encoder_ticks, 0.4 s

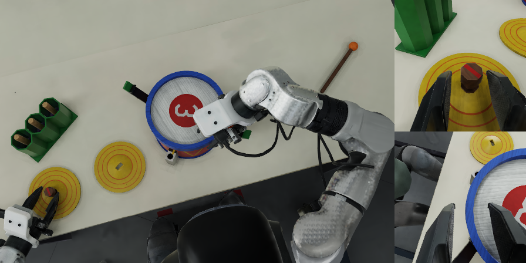R joints -81 -61 52 -17 46 43 68, 235 -28 170, -19 61 -77, 96 28 -1, 31. L joints 5 41 33 32 -23 -12 -74, 222 325 35, 77 -51 -38, -55 -84 1, 33. Camera 86 30 932, 21 -5 -98, -24 -97 0
1124,1354,2642,1856,2573,2541,2819,31,2106,2518,2421,2407,1783,1914,1203,33

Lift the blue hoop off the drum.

1124,1354,2642,1856,2573,2541,2819,30,2143,2534,2437,2325,1760,1978,1216,34
